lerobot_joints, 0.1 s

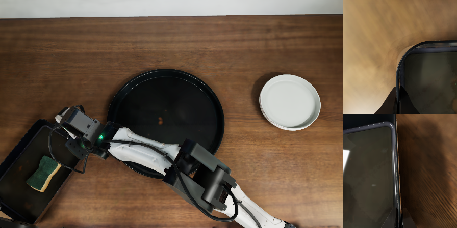R joints 60 143 111 -19 -5 11, 297 303 29, 24 59 -77, 80 -57 -19, 5. L joints 74 90 42 -31 15 15, 120 502 30, 31 11 -94, 83 -52 21, 3. Camera 24 27 901, 37 -1 -93, -2 -100 1
{"right_j1.pos": 60.1, "right_j2.pos": 142.6, "right_j3.pos": 110.7, "right_j4.pos": -19.2, "right_j5.pos": -4.6, "right_j6.pos": 10.8, "right_grip.pos": 5, "left_j1.pos": 74.4, "left_j2.pos": 89.9, "left_j3.pos": 42.2, "left_j4.pos": -30.8, "left_j5.pos": 15.4, "left_j6.pos": 14.7, "left_grip.pos": 3}

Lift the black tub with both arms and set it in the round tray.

{"right_j1.pos": 59.0, "right_j2.pos": 136.4, "right_j3.pos": 110.2, "right_j4.pos": -25.2, "right_j5.pos": -4.8, "right_j6.pos": 10.8, "right_grip.pos": 0, "left_j1.pos": 71.9, "left_j2.pos": 82.6, "left_j3.pos": 47.0, "left_j4.pos": -42.5, "left_j5.pos": 14.9, "left_j6.pos": 13.0, "left_grip.pos": 0}
